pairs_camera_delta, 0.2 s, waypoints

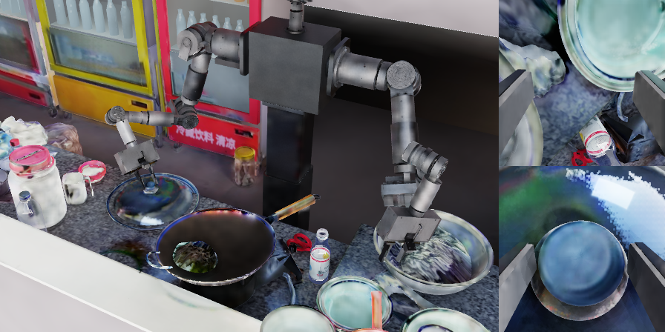R -388 69 2203, 41 91 5, -75 37 -55, 47. L 393 254 1572, -29 83 47, -91 -9 -40, 51. Camera 1381, 0 -83 -56

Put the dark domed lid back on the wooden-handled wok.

R: position x=+0 y=+0 z=+0 grip=-27 | L: rotation rx=+0.0 ry=+0.1 rz=+0.0 grip=+1
